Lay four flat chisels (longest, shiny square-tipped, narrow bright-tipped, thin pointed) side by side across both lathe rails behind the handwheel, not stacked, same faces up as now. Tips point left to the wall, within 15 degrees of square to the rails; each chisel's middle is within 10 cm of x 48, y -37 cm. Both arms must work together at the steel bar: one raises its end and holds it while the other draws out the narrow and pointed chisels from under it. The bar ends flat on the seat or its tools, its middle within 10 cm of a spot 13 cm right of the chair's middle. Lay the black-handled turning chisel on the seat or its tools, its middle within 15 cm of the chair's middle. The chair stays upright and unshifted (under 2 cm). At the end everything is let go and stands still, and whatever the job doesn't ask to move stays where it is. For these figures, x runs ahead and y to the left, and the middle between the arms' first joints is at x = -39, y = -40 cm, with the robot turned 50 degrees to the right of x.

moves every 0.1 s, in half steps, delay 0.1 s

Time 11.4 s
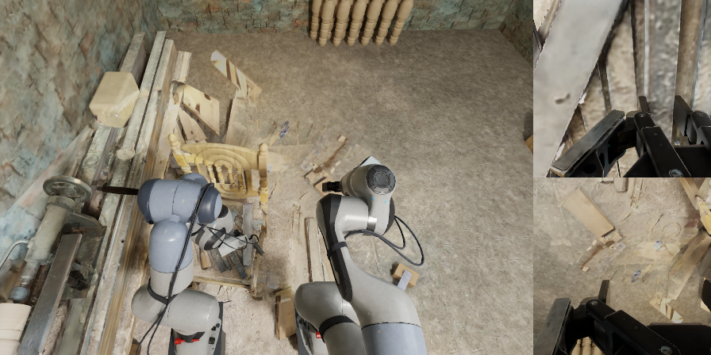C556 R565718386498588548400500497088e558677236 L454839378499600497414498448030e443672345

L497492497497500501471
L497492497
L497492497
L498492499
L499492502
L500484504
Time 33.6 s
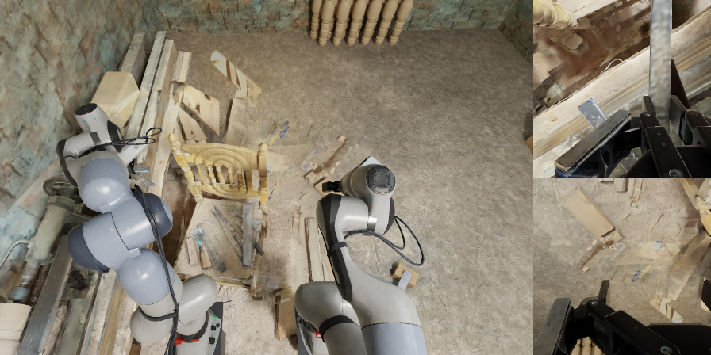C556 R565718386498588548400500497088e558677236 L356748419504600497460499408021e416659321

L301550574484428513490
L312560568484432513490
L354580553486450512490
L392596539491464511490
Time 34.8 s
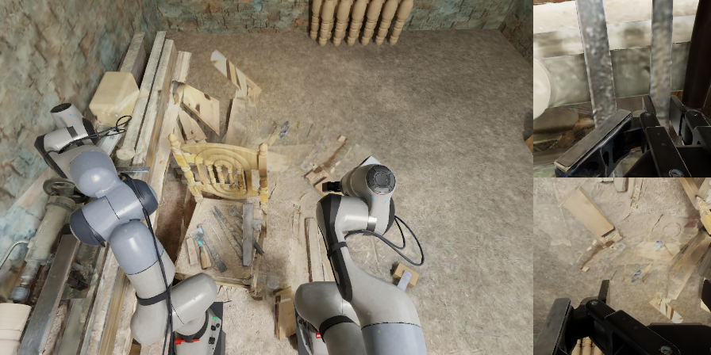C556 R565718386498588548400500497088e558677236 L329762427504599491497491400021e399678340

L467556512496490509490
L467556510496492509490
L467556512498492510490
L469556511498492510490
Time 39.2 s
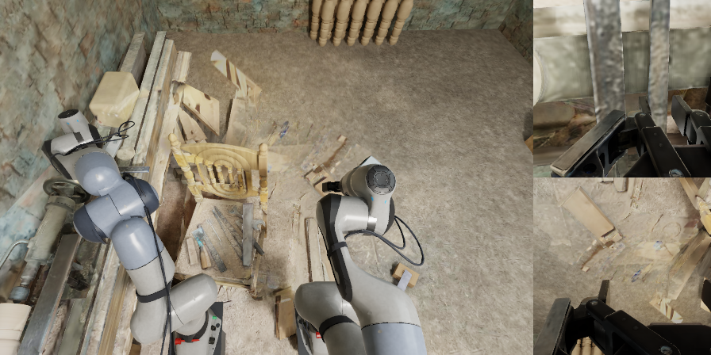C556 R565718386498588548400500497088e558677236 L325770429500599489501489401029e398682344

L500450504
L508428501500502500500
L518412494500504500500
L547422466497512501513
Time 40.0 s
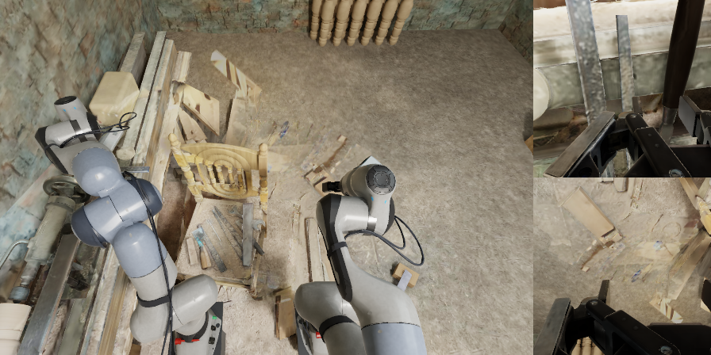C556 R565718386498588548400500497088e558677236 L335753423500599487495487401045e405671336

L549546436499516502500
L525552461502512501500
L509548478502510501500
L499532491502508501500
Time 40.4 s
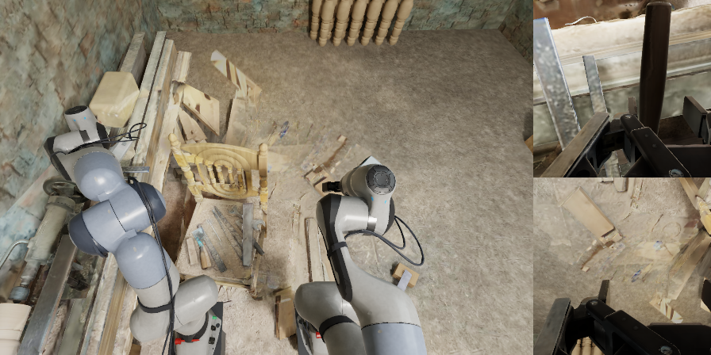C556 R565718386498588548400500497088e558677236 L343757414500599485491485402050e411664329

L494516498504508502500
L493506501504508502500
L493502501504508502500
L493502501504508502500
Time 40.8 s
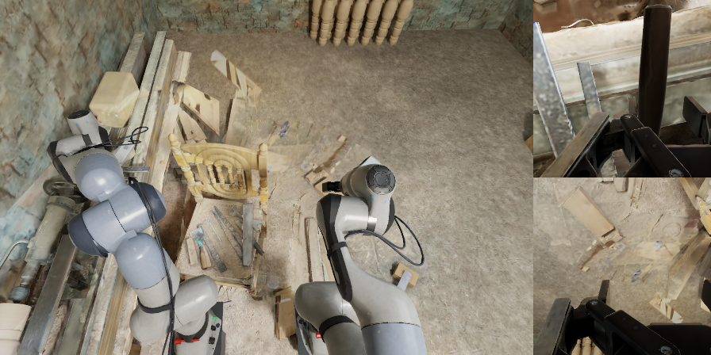C556 R565718386498588548400500497088e558677236 L343759413500599485490485402050e411663328

L493502501504506502500
L494502499504506502500
L495502496
L497500497
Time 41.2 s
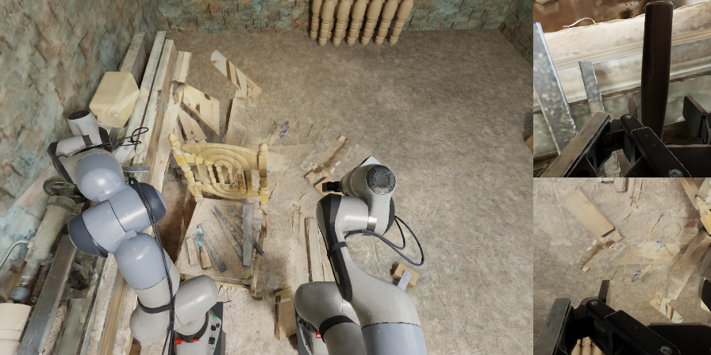C556 R565718386498588548400500497088e558677236 L343760414499599486488486402050e411663328

L497500497
hold
hold
hold
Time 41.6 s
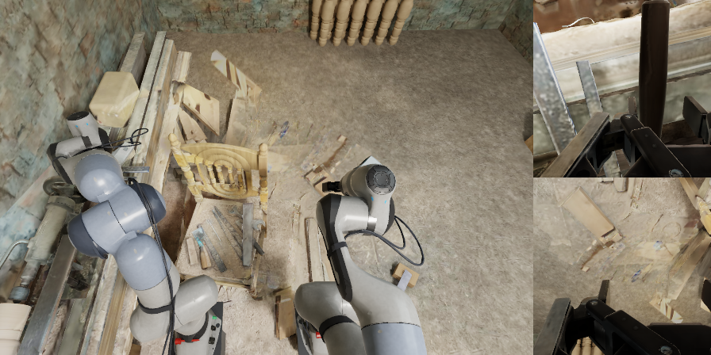C556 R565718386498588548400500497088e558677236 L342760413498599487487487402050e411663328

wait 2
L500506500
L500512500
L500514500
L500518500
L500520500
L500518500
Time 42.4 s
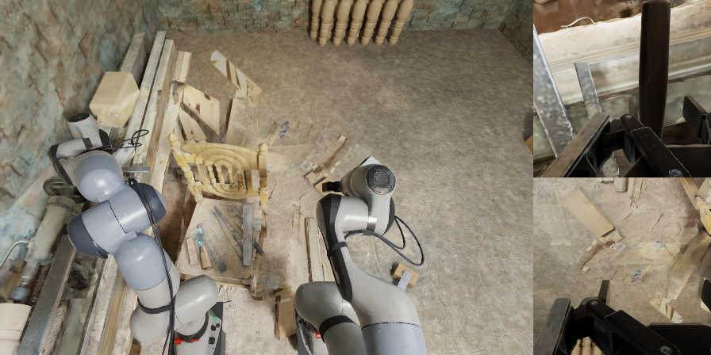C556 R565718386498588548400500497088e558677236 L343762413498599487487487402050e411663328

L497520501
L497520501
L497518503
L497520503
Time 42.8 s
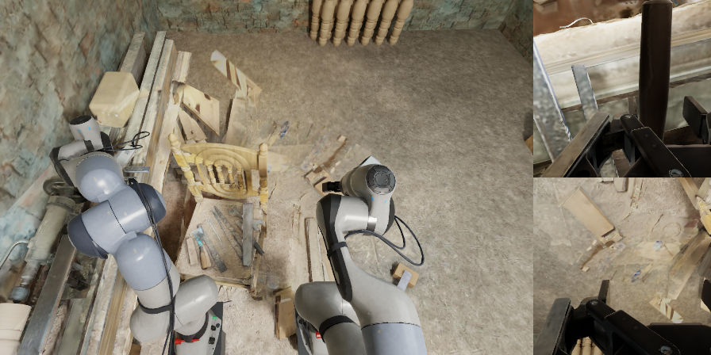C556 R565718386498588548400500497088e558677236 L343764412498599487487487402050e411663328

L495522502
L495522502
L495524502
L494526504
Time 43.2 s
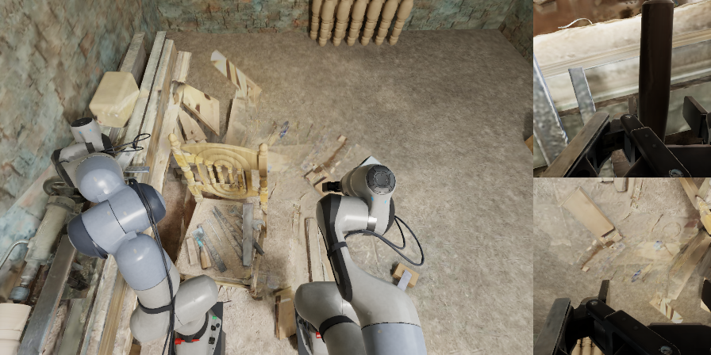C556 R565718386498588548400500497088e558677236 L343765412498599487487487402050e411663328

L494522504
L493522506
L493520506
L493520506
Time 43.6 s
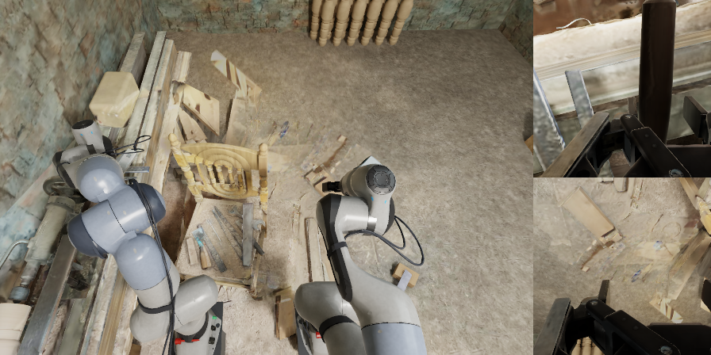C556 R565718386498588548400500497088e558677236 L343768411498599487487487402050e411663328

L494520504
L494516504
L493514506
L493510506
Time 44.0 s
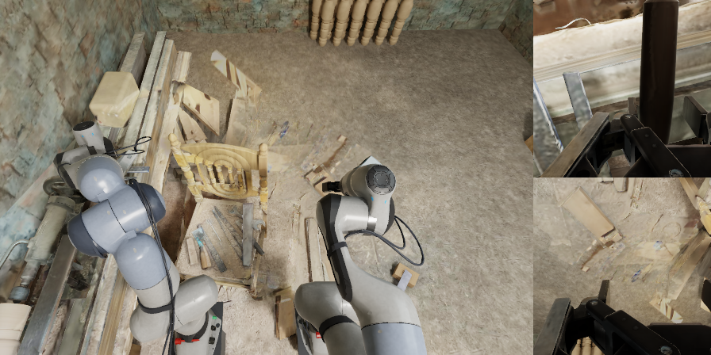C556 R565718386498588548400500497088e558677236 L343769411498599487487487402050e411663328

L493508506
L493508506
L493508506
L493508506
L493506506
L495502507
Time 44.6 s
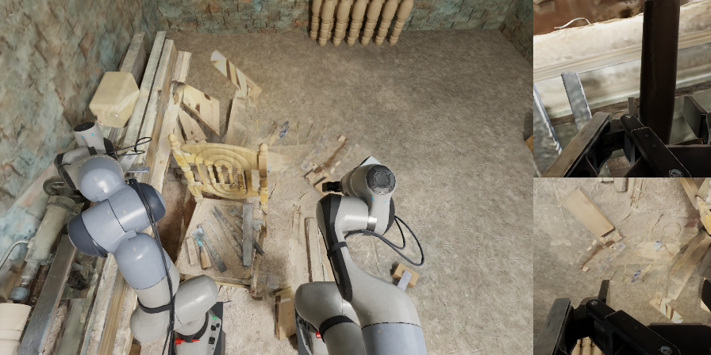C556 R565718386498588548400500497088e558677236 L343770411499599487487487402050e410664328

L495498507
L498498506
L499498502
L502498501
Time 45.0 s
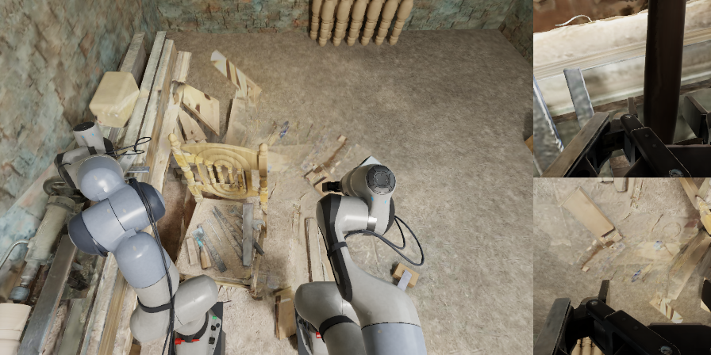C556 R565718386498588548400500497088e558677236 L342770412498599487487487402050e410664329

hold
hold
L503500497
L503500497
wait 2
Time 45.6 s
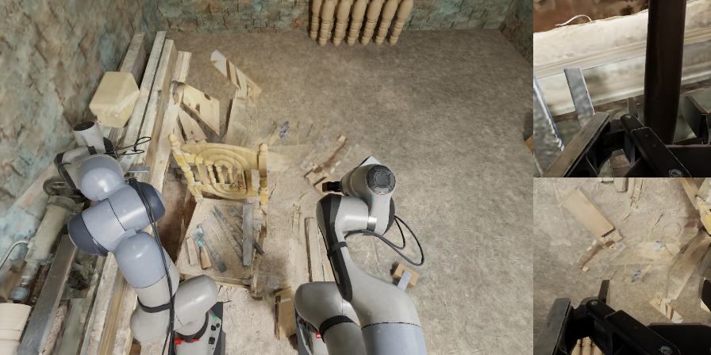C556 R565718386498588548400500497088e558677236 L342770412498599487487487402050e410664329

hold
hold
L502498501500498500460
L502498501500498500460
L502500501500498500460
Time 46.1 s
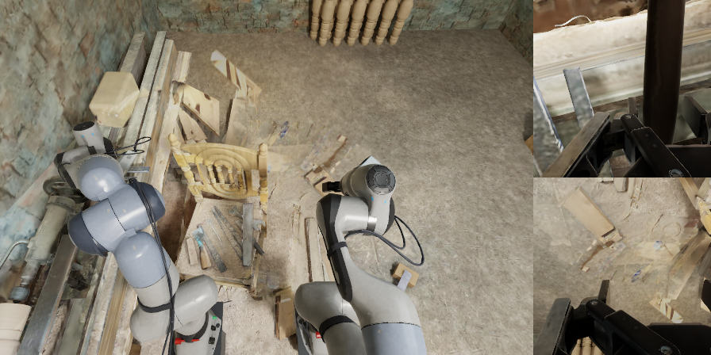C556 R565718386498588548400500497088e558677236 L342770412498599486487486402041e410664329

L502500501500498500467
L502500501500498500469
L502500501500498500469
L502500501500498500469
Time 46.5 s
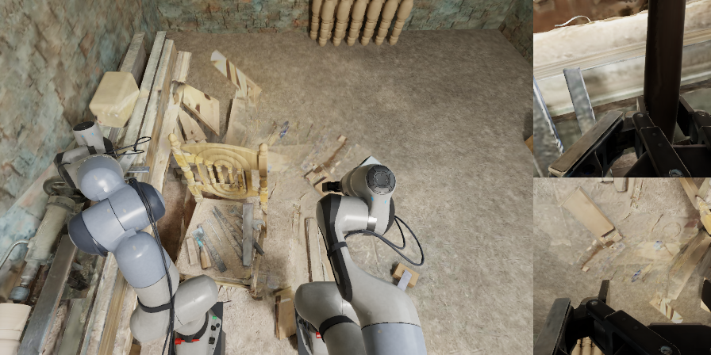C556 R565718386498588548400500497088e558677236 L342770412499599486487486402032e410664329

hold
hold
hold
hold
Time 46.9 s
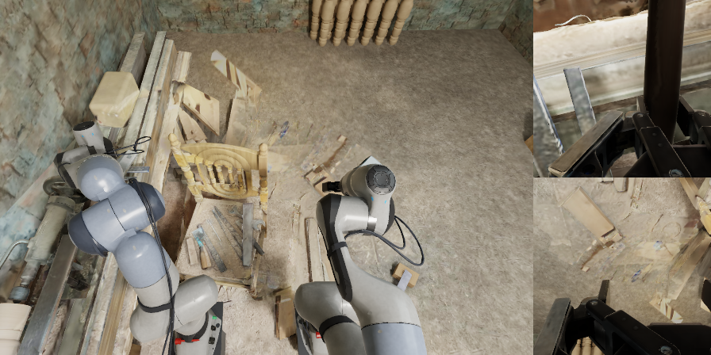C556 R565718386498588548400500497088e558677236 L342770412499599486488486402032e410664329

L501492503
L501484503
L501458507
L500434511
L521410513503514499490
L544396514505526498490
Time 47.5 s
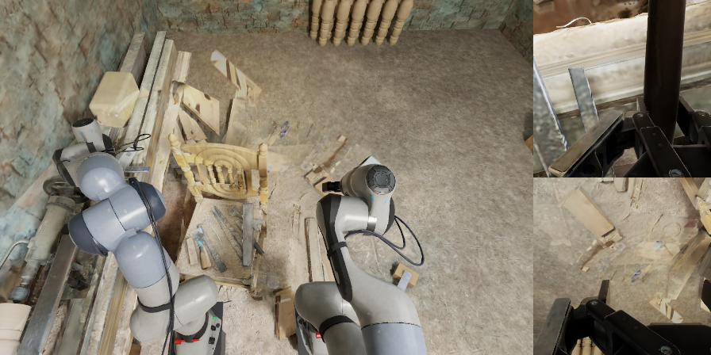C556 R565718386498588548400500497088e558677236 L343766413499599485487485402032e411664329

L579412508510546498490
L607432500512560497490
L626456491513570495490
L634474481514572493490
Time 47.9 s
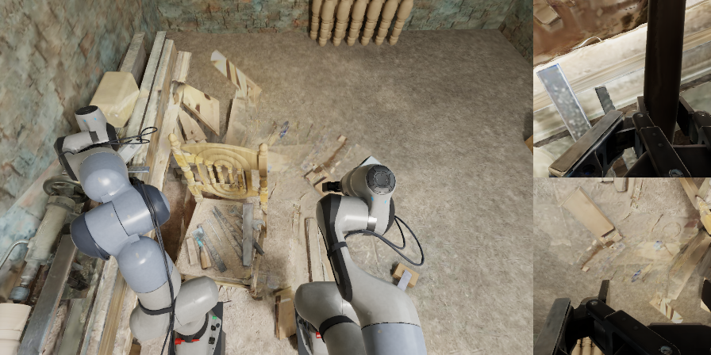C556 R565718386498588548400500497088e558677236 L353755417498599488468488406032e415660325

L642492474516574494490
L648506465517574492490
L654530450517566492490
L655550438516558494490
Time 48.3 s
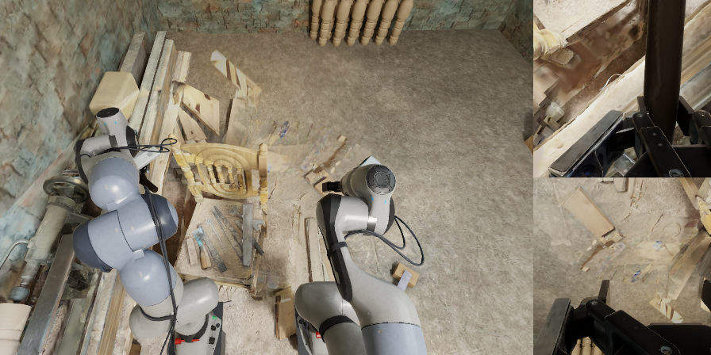C556 R565718386498588548400500497088e558677236 L373755415498600493436493423032e423655316

L644574422515542496490
L633588413512530497490
L620598408510520498490
L610602406510514498490
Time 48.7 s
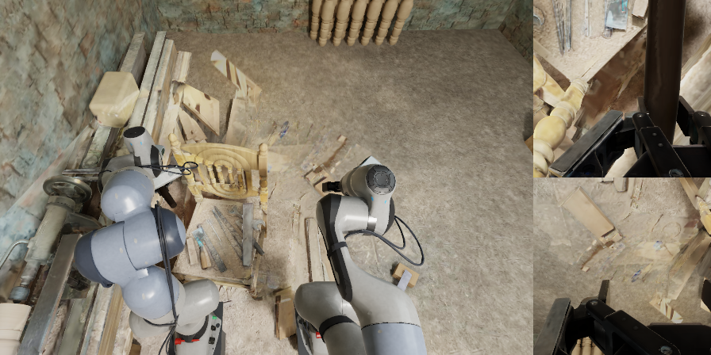C556 R565718386498588548400500497088e558677236 L396769405500600496421497438032e430652306

L607606407509510499490
L608608405507508499490
L607606407506506501490
L608602409506504501490
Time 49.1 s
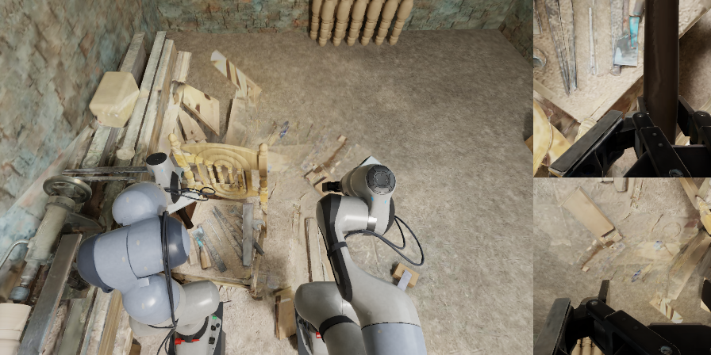C556 R565718386498588548400500497088e558677236 L412788393500600496418498443032e433651304

L609596414506504501490
L611596417506502502490
L615592419503502503490
L621592419499502506490
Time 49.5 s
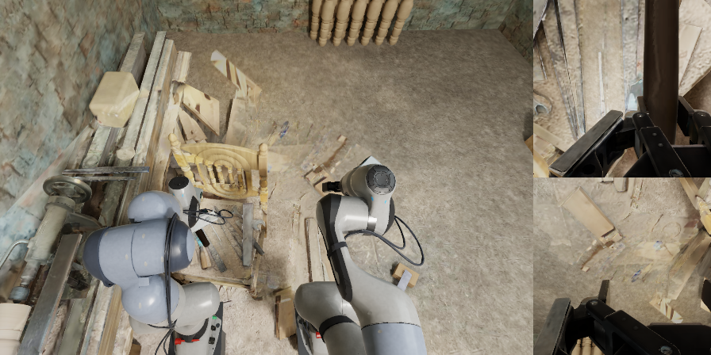C556 R565718386498588548400500497088e558677236 L426802381499600496417497444032e435651305

L624586423496504509490
L627582426493504510490
L608588442494504508490
L587598454496504505490
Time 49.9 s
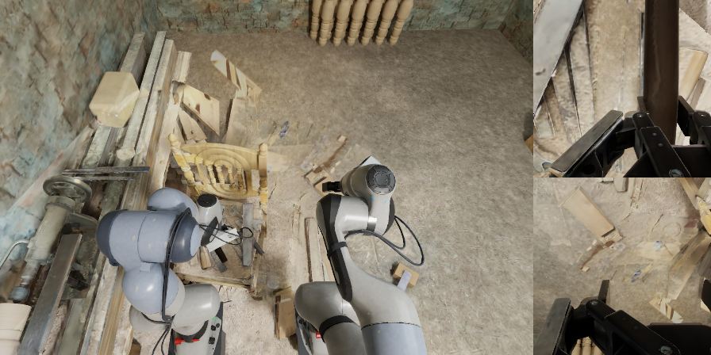C556 R565718386498588548400500497088e558677236 L447816368492599492417489445032e437655317

L554598475
L528598490
L513578501
L507558505
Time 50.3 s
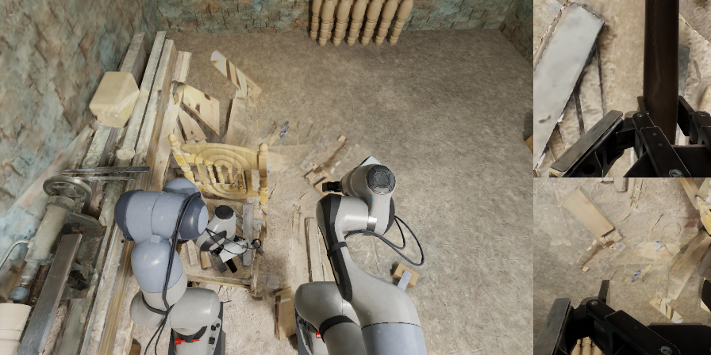C556 R565718386498588548400500497088e558677236 L453829364490599490417486445032e438661331

L509534504
L509518504504502495490
L511510500506502496490
L512506498506502496490
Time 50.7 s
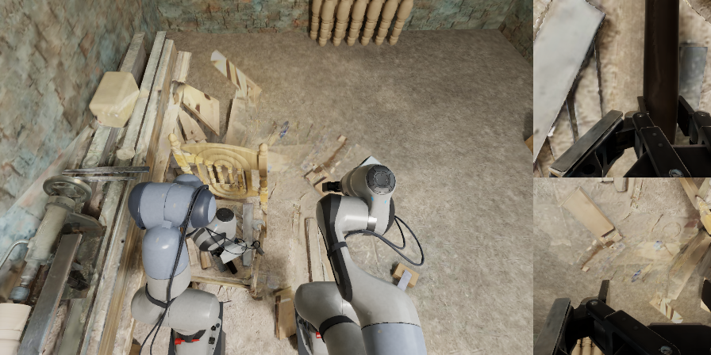C556 R565718386498588548400500497088e558677236 L452836365490599489418486445032e441667340

L512506497504502495490e505508509
L513508495502504494490e502510512
L513512495502502494490
L512514492502502494490
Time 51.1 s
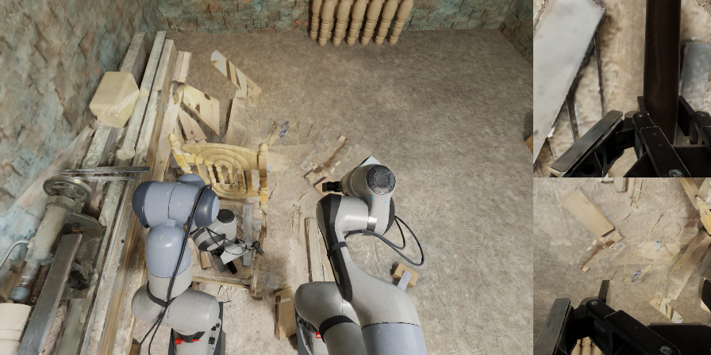C556 R565718386498588548400500497088e558677236 L452838365490599490417486446032e442668341

L512512492
L514508493
L515506491
L515506491501502494490
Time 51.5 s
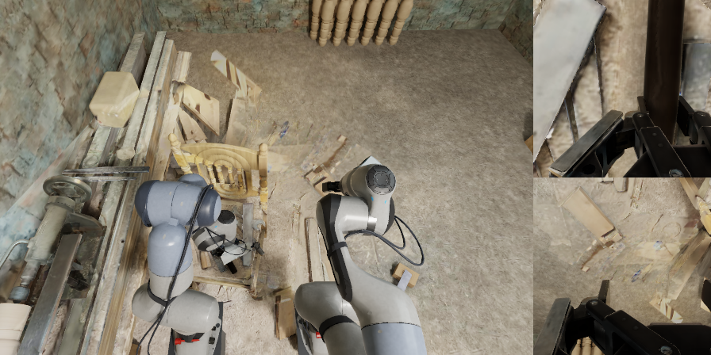C556 R565718386498588548400500497088e558677236 L452838366489599491417486446032e443669342

L515506491501502494490
L515506491501502494490
L513506490501500494490
L513506490
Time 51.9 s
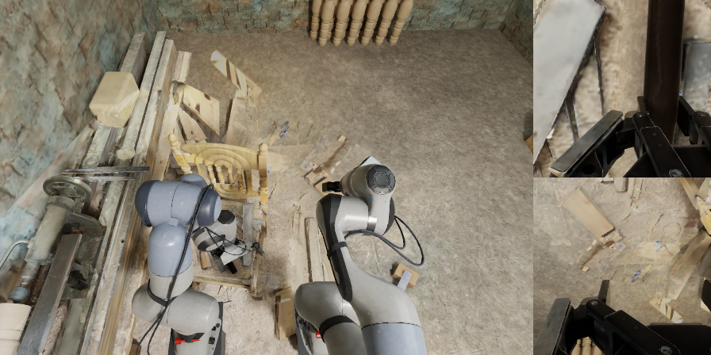C556 R565718386498588548400500497088e558677236 L452838366489599491417486446032e443669342

L508500497
L502492501
R497508501 L502492501501500494514
R493516501 L500492500501500494513
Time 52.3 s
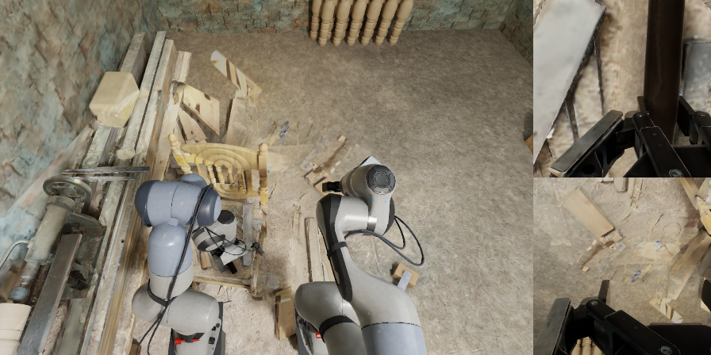C556 R565718386498588548400500497088e558677236 L452838366490599491417487446032e443669342

R485540504496500500500 L504486500500502496513
R475564507494500499500 L510480496500502496508
R461598514489500500500 L518460493
R450620520487502501500 L519440491
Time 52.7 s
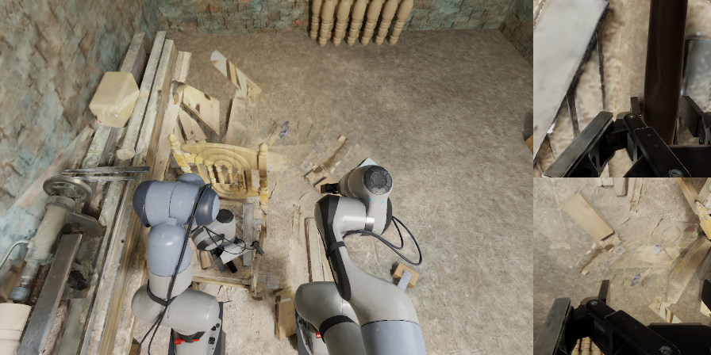C556 R564722386499589546400500496088e558676237 L452838366491599491418487445045e441669342

R440646522484502502500 L517412505500502496512
R433662524482502501500 L509388519502502496512
R429670524481502503500 L501404559505500493518
R429674524481502503500 L493432593509496493507
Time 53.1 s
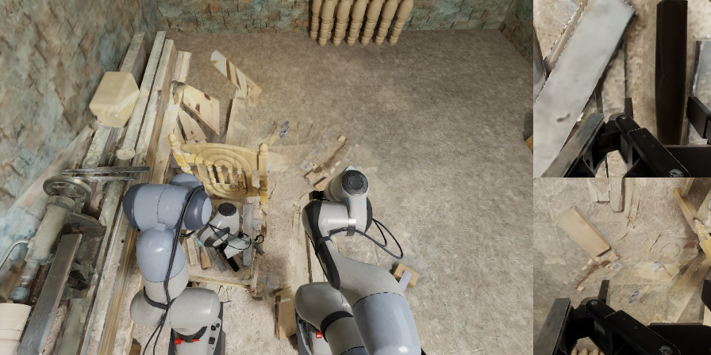C556 R555745389500593538400501496088e558667247 L458829372494599491418490444057e437664337

R423672517481502505500 L492468610509494493510
R419670511479502504500 L503496616506494492500
R407664499481502503500 L511530587501496492505
R398658489483502504500 L516556559498500490500
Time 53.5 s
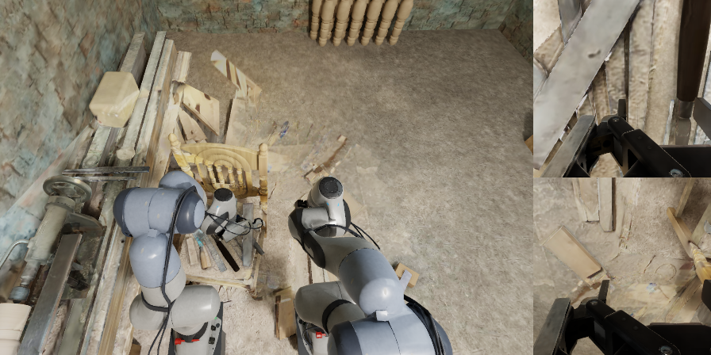C556 R543769390500596529400501496088e557656267 L456824390496600498420495440067e434664336

R385646473486504503492 L512572527497500492500
R378634459488504503492 L509574510498502495500
R372616443492504503487 L506558502
R368602433494502504494 L506540501
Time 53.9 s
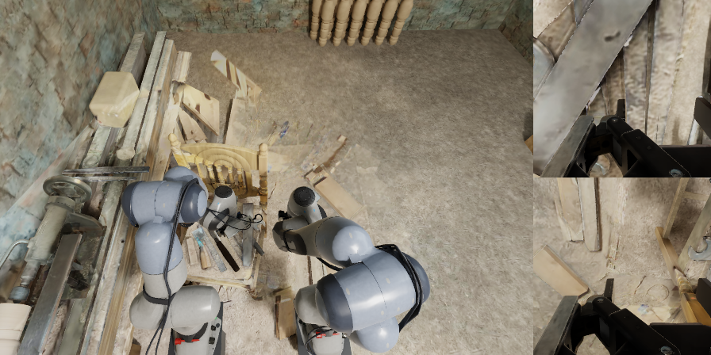C556 R528787387500597523400501496080e552651287 L457833393499600495421496439068e434670344

R369590425497502503489 L507516503
R374580422499502502494 L507500505
R376576423499502502489 L505492504
R373574426499502502494 L502490501
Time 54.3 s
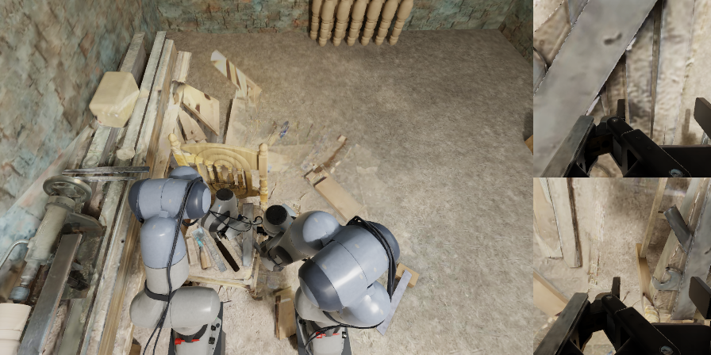C556 R505801373500598522400501496069e542651299 L457838394499600495420496440068e435674349

R363578429498502504489e390532553 L503490499
R344586423499502506495e361546534 L502490496
R345610419499502506493e326566530 L500492496
R349640410e298588531 L501492494
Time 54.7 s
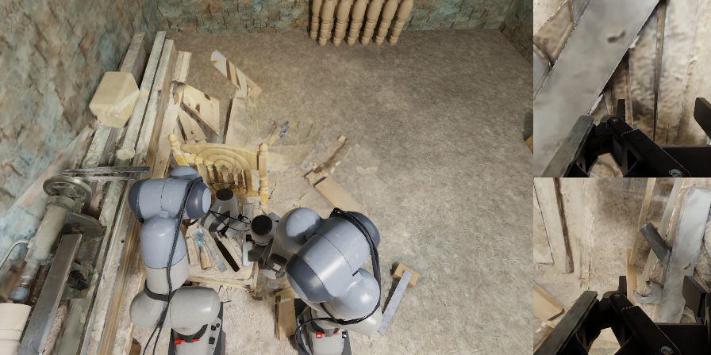C556 R496805371500597523400501496058e536653303 L458838394499600496420497440068e435674349

R373664411e282604537 L499492493
R402688415496504498500e269622543 L499492493
R430694420495506496500e276626546 L498492495
R454696424492506492500e289626551 L497494497
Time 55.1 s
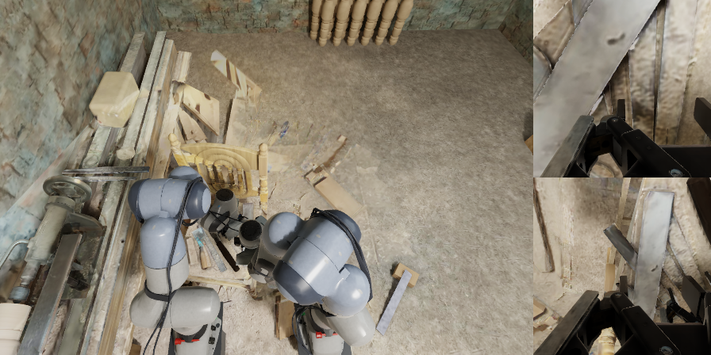C556 R483807369495597525400496494057e527656304 L458838394499600496420497440068e435674348

R472682429490508493500e317616552 L498496499
R485658439490508493500e352602550
R497618457491506496500e393580541
R502570486
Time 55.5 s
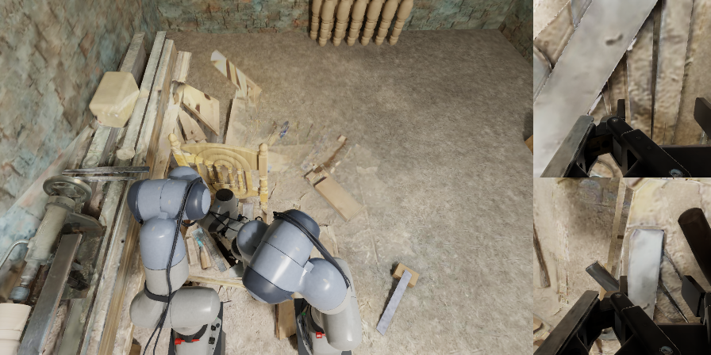C556 R478827359498598522400499496056e508665308 L458837393499600496420497440068e435673347

R502530505
R499510508
R500504504
R504504502
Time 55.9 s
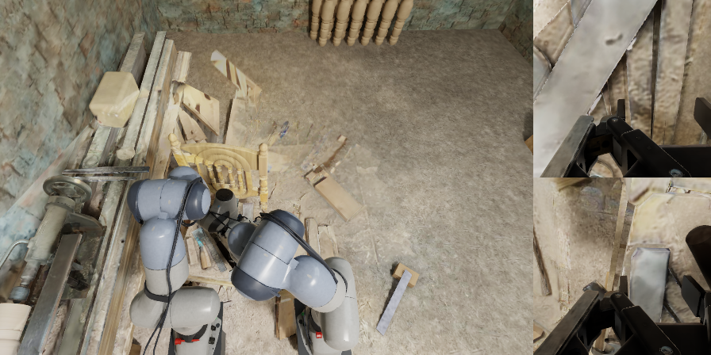C556 R478831359499598522400500497056e503670310 L458837393499600496420497440068e435673347

R504504502
R504504500
R504506500
R503506497
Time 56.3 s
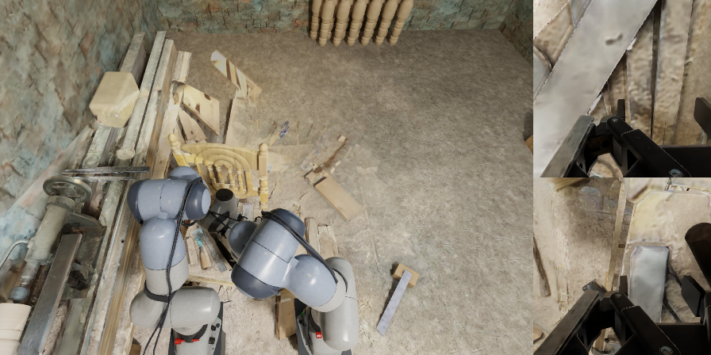C556 R478831360498598522400499497056e503670311 L458837393499600496420497440068e435673347

R503506497
R503504497
hold
hold
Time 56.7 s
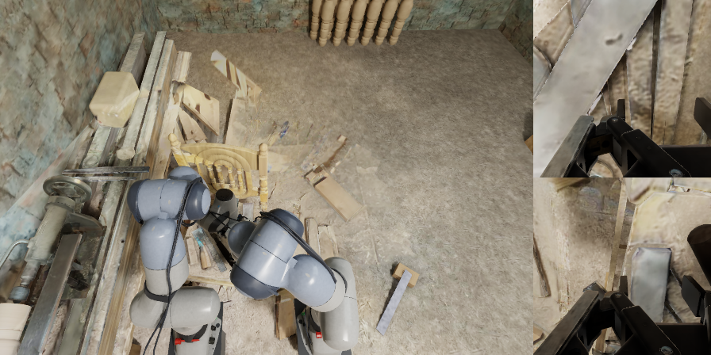C556 R479831360498598522400499497056e502671311 L458837393499600496420497440068e435673347

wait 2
R501504498 L502508501
R503510499 L502512501
R503518499 L502516501
R502524501 L503520503
R501528503 L504522506
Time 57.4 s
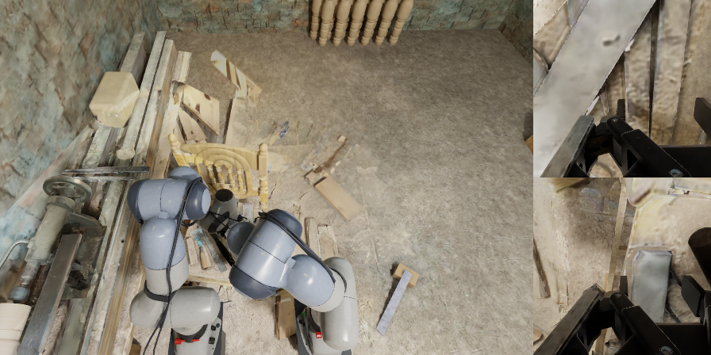C556 R479833359498598521400499497056e501672311 L457838392499600495420496440068e435674348

R499526506 L507522509
R496524509 L509520510
R493520510 L509518510
R493518510 L507516509
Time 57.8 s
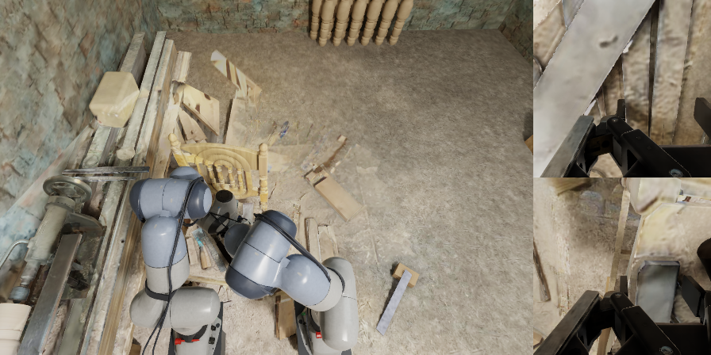C556 R480836358498598521400499497056e498675312 L457840392499600495420496440068e435675349

R493514510 L507514509
R493512510 L507512509
R493510512 L507512509
R491510511 L507510509
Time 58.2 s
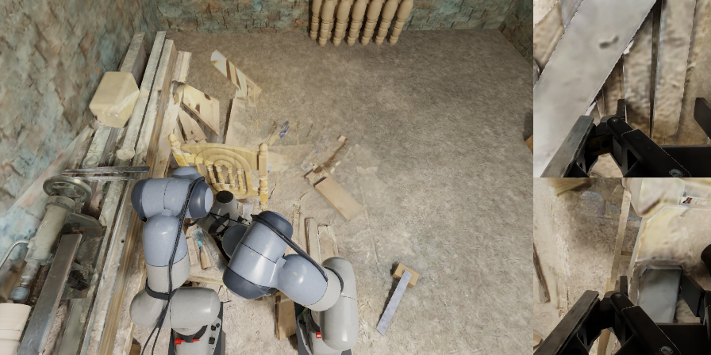C556 R480838358499598521400499497056e497676312 L457841392499600495420496440068e436676350

R491508511e486514496 L507510509
R492506509 L507508509
R494504515 L507508509
R497500518 L507506509
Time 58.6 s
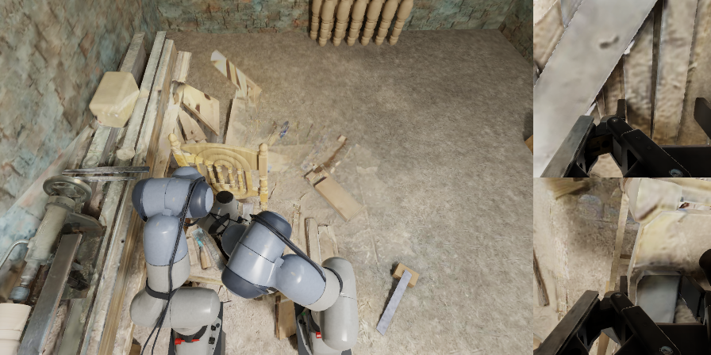C556 R480839358498598520400499498056e496677312 L457841392499600495420496440068e436677351

R494500515 L505506509
R494498515 L506506507
R495498513 L503506503
R497500507 L501504503
